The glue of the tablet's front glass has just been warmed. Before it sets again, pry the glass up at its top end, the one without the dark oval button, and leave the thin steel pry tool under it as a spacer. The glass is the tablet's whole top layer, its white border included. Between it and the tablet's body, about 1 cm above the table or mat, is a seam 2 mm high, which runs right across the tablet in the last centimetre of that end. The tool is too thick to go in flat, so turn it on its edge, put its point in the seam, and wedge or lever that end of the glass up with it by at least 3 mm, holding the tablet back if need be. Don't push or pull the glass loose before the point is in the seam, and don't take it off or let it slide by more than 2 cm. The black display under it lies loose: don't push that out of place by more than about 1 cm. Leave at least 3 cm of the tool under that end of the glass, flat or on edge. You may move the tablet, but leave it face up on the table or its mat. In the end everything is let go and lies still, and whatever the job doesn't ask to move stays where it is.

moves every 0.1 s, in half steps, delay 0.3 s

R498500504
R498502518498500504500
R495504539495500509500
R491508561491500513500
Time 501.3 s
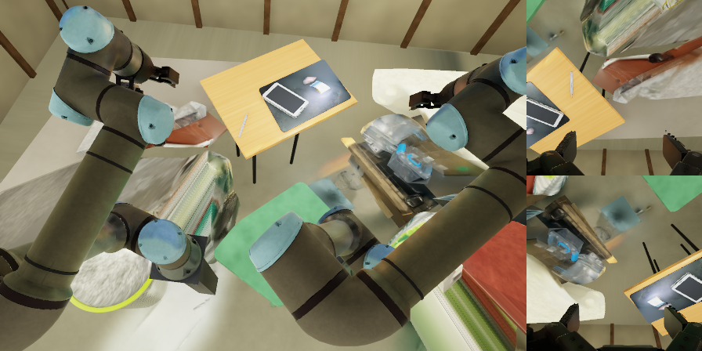C563 R616657382505587549400500509088 L434658400506587548401501510088

R482514585488502516500
R471524608486502516500
R451538631482502516500
R429556647480502515500
R400576661476504515500
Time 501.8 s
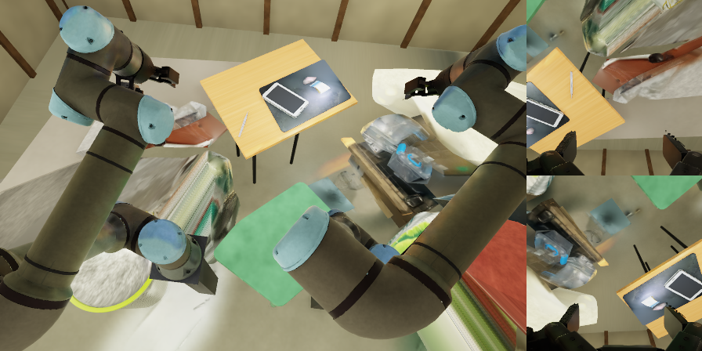C563 R614659394497590543401492510088 L434658400506587548401501510088

R371598667475504511500
R336620665473504507500
R305642654474504503500
R277658637474504501500
R257674610475504497500
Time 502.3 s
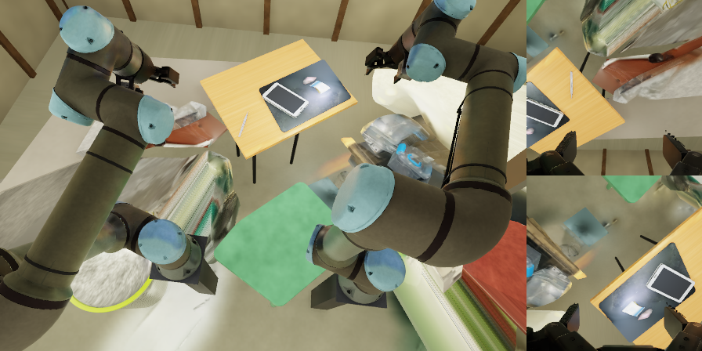C563 R593675429488596527402484514088 L434658400506587548401501510088

R340614561485502496500
R336620540487502493500
R316636526489504493500
R333622520489502493500
R347616502491502493500
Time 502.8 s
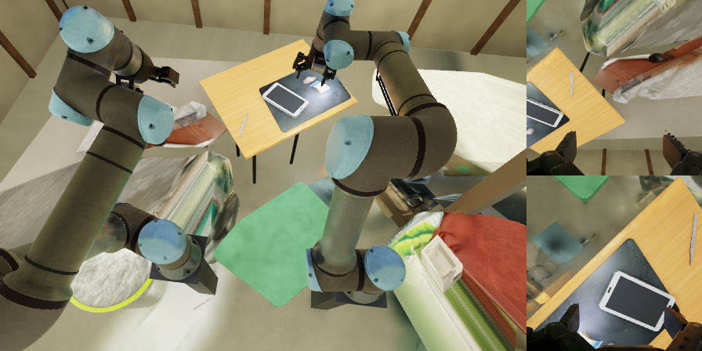C563 R548708453489599510403487520088 L434658400506587548401501510088

R344622488493502491500
R298658476491502489500
R339632467495502491500
R381600468495502493500
R427562477
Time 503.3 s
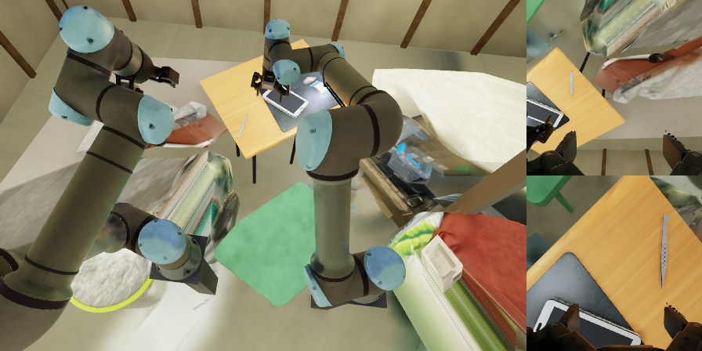C563 R508737455495600502403495522088 L434658400506587548401501510088

R469528490
R494506499
R500502502
hold
hold
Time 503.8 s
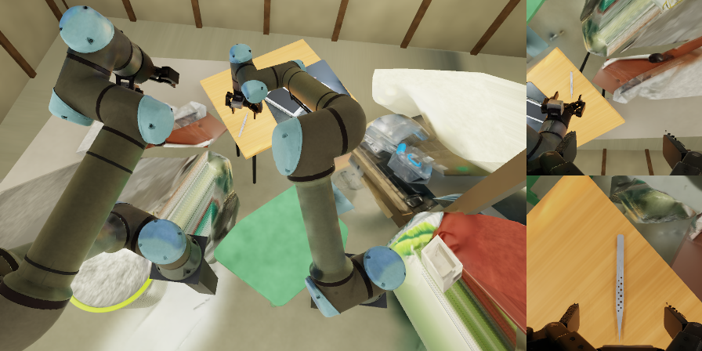C563 R488754450500600500403500523088 L434658400506587548401501510088

R500504500500500500475 L500500500497460478460
R500508498500500500475 L500500500495420456460
R500512496500500500460 L500500500494408448460
R499516494500500500468 L500500500495428460460
R499514494500500500475 L500500500496446470474
R499512494500500500490 L500500500495450472483
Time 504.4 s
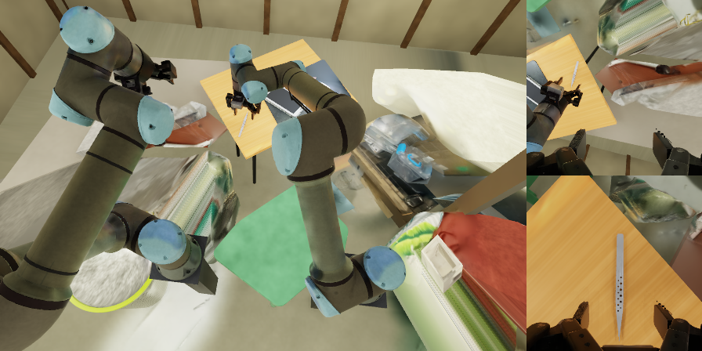C563 R488755450500600500403500523066 L434658400506587548403518481063

R500508496 L500500500498466482494
R498508496500500500490 L500500500498468482500
R498510496500500500490 L500500500498468482500
R500510496500500500490 L500500500497462478500
R500510496 L500500500496466480500
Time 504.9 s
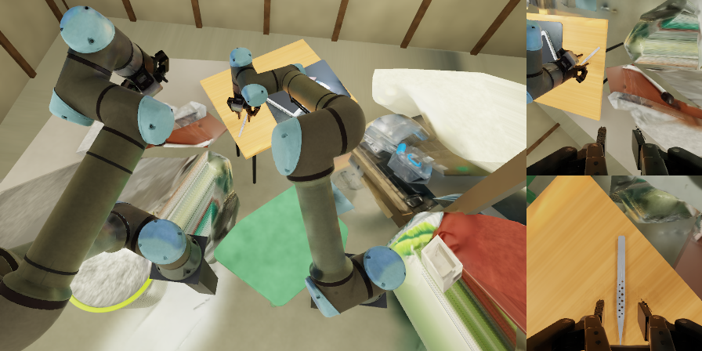C563 R488757449500600500403500523038 L434658400506587548425536444029

R500508496 L500500500498468482500
R500508496 L500500500498472484500
R500506496 L500500500499476488500
R500506498 L500500500498472486500
R500506498 L500500500498466480500
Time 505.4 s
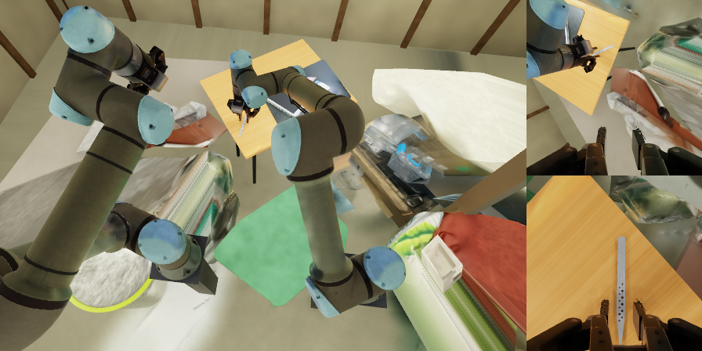C563 R488759448500600500403500523028 L434658400507587548448544427029

R500508498 L500500500497458476500
R500508498 L500500500497458476500
R500508498 L500502500495458478500
R500506498 L500500500496470484500
R500506498 L500500500495452474500
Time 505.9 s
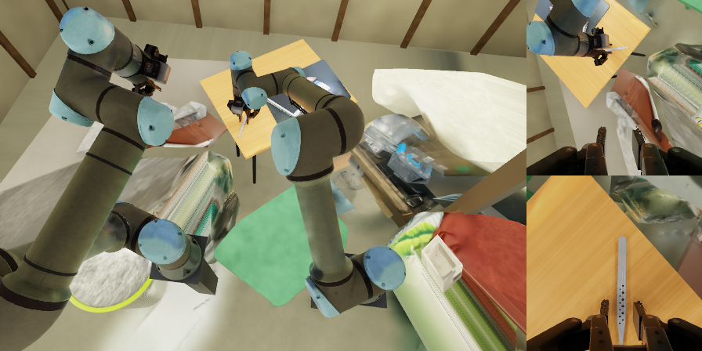C563 R488760448500600500403500523028 L434658400507587549476549416029

R498506498 L500500500495432462500
R498506498 L500500500495428460500
R500504498 L500500500497460478500
L500500500499488494500
hold
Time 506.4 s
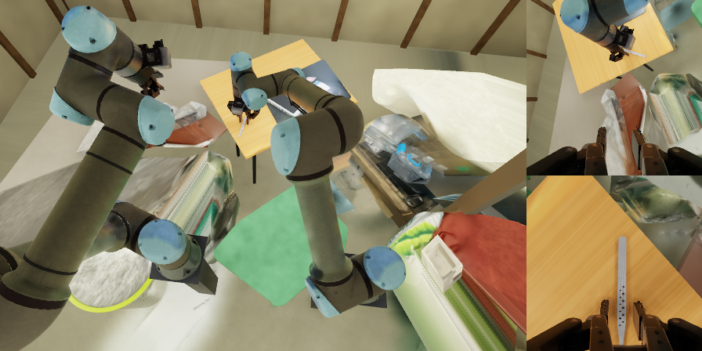C563 R488761448500600500403500523028 L434658400506588548522546414029

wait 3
R500500500
R500502500
R500502500500500500472
R498502500500500500472
R500502500500500498473
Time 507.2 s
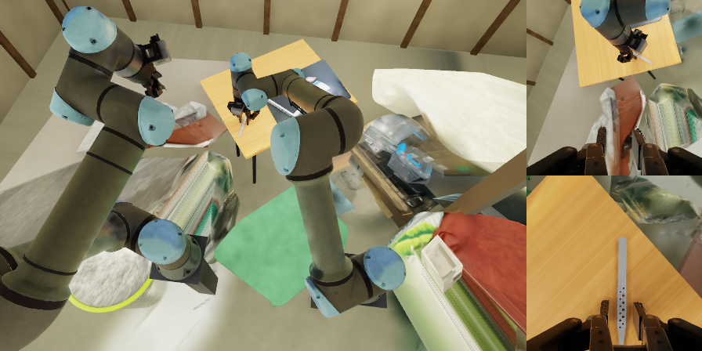C563 R488761448500600500403500523028 L434658400506587548534544417029

R500502500500500498490
R500502500500500500492
R500500500500500500492
R500496500500500500492
R502490498
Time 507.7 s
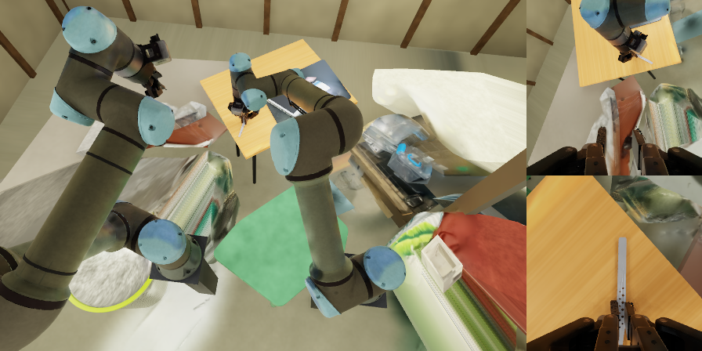C563 R487761448500600500403500523009 L434658400506587548534544417029

R499476506500502504492
R498462514503504508492
R496444535508508519492
R496436549511512527492
R493430561514514535492
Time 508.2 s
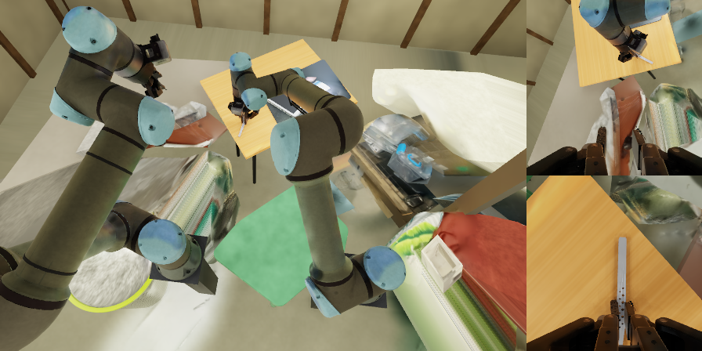C563 R487760448499600500403499524009 L434658400506587548534544417029

R493430563514514535492
R493428563514514535492
R495428563514516535492
R493428561514516535492
R495428563514516535492
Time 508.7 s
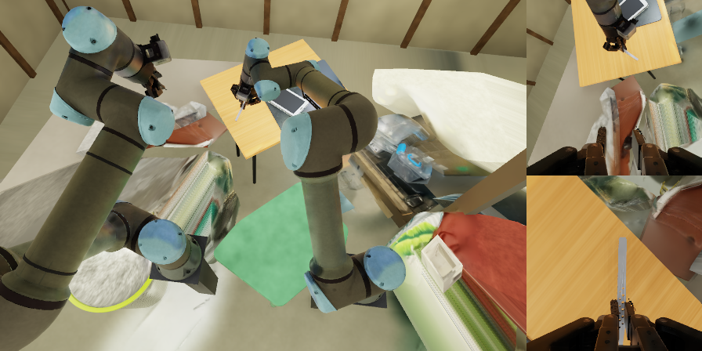C563 R486747460477597510408475531009 L434658400506587548534544417029

R493430561514514535492
R495430561514516535492
R496444547511512527492
R498458534508510519492
R500480516503504508492
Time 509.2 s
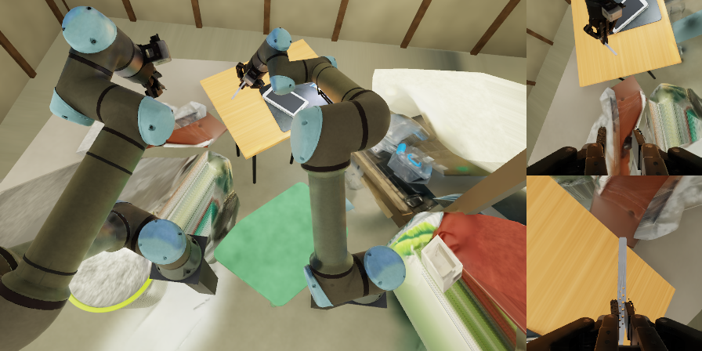C563 R484732474454585524423448537009 L434658400506587548534544417029

R501492508
hold
hold
hold
L505502507500500496500
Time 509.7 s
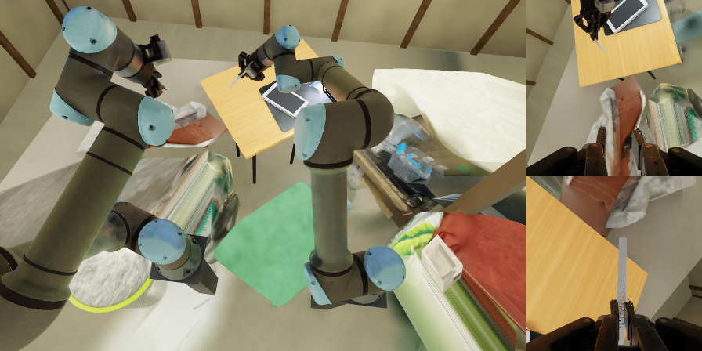C563 R484725479446579530431439539009 L434658400506587548534544417029

L521506524497496490500
L546516551493488479500
L572528578490482467500
L587542602487476457500
L597554621484472450500
L601566635479468442500
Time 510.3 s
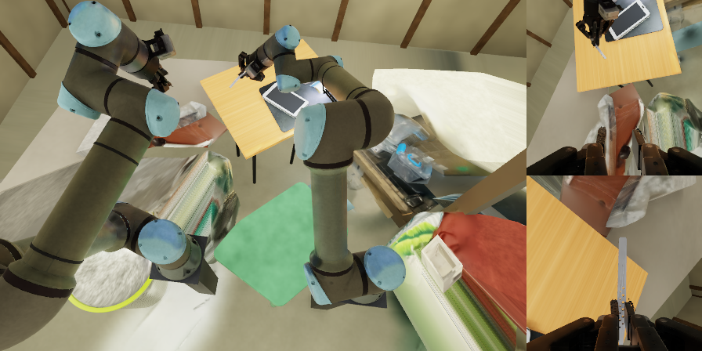C563 R484725479446579530431439539009 L439660405512588546541538417029

L600580643477468438500
L592592646472468435500
L582606643470468435500
L564614633466468434500
L548620617464470438500
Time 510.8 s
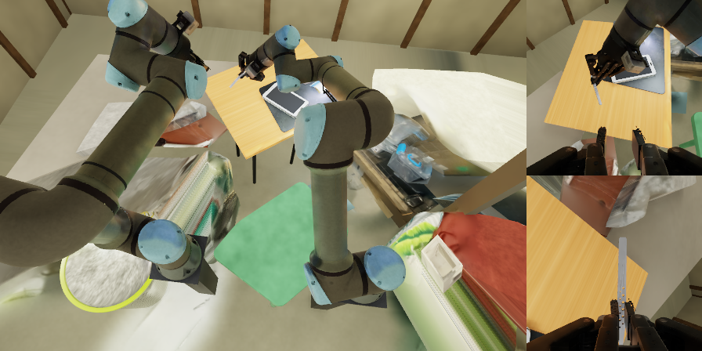C563 R484725479446579530431439539009 L461674434539583539568502427029

L532622597465474440500
L517620576467480445500
L505614558468484449500
L497600541471486457500
L493584525476490465500
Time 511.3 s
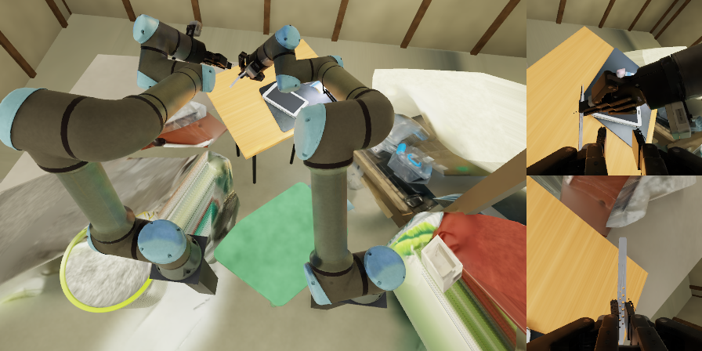C563 R484725479446579530431439539009 L474700461569566532571450450029

L491564513481492474500
L493540505488496483500
L496518502495498493500
L498506500
hold
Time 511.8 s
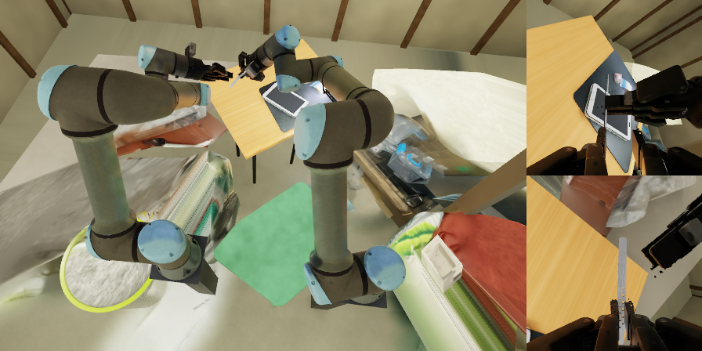C563 R484725479446579530431439539009 L474719468583549527556423469029

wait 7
R498496502
R496492502
R493486505
R489482505
R487478506
R487480506502498500492
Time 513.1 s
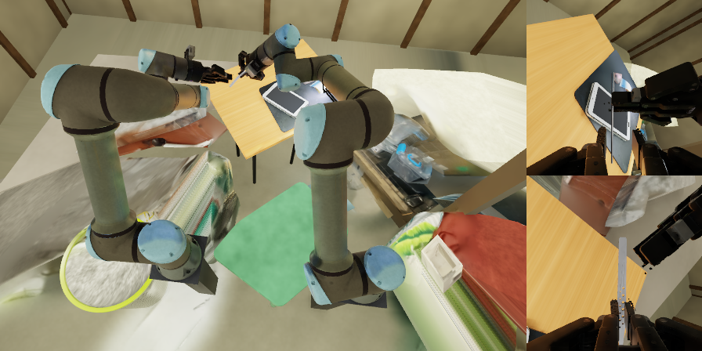C563 R484724480446579530431439539009 L473721468584547527554422470029

R490484503
R490488503
R494494501
R496496500
hold
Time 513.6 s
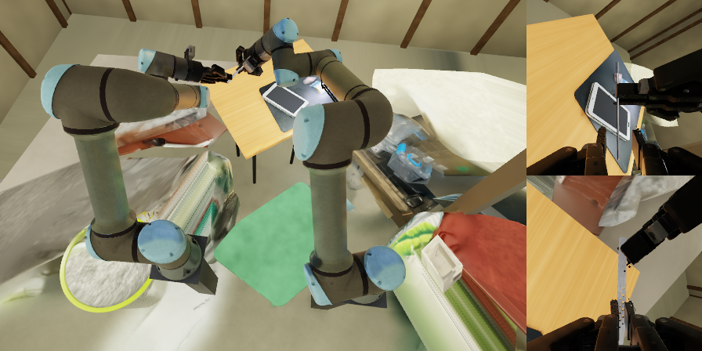C563 R482720481446579530431438538009 L473721468584547527554422470029

hold
L500500500500500500470
L500500500500500500470
L500500500500500500471
L500500502500500500486
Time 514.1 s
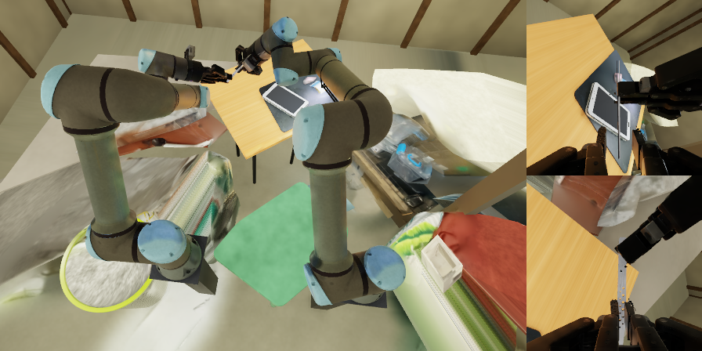C563 R481720481446579530431438538009 L473721468584547527554422470029

hold
hold
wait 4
R498500498500500500525
R498500498500500500525
R498500498500500500525
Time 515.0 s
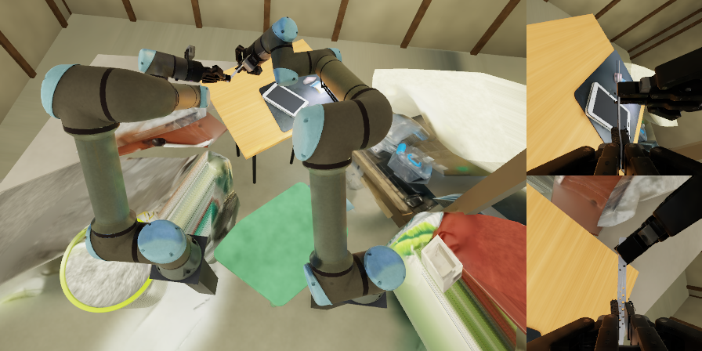C563 R481720481446579530431438538009 L473721468584547527554421470003

R502498502500500500514
R508490497
R513482494
R525464487
R530454484
